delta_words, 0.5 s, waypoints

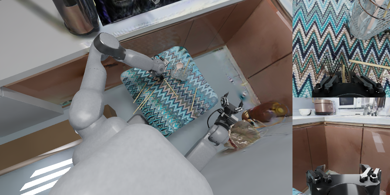R 540 874 247, 57 27 77, 80 0 -59, 88. L 110 1128 469, 15 98 14, 70 -1 -72, 18. Camera 1148, 0 96 26, 100 0 0

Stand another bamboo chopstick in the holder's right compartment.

L down 10 away 2 tipaway 0 close 1
